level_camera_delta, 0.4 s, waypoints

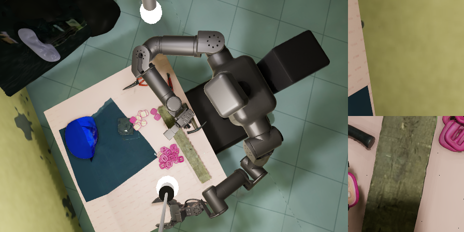R 46 1414 143, 0 100 0, -70 0 71, 37. L -114 1311 -333, -96 24 -17, -18 0 98, 108. Camera 1512, 0 99 13, 100 0 0

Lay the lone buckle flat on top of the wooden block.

R507500422500506501484
